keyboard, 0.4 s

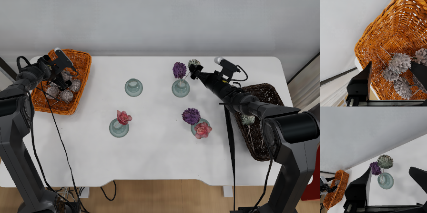R 171 749 502, -32 50 80, 81 58 -3, 99. L -412 826 544, -6 84 54, 64 45 -63, 99. Camera 907, 1 90 43, 100 -1 0

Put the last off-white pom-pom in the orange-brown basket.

L> d41 r46 s8 i2 q1 l4
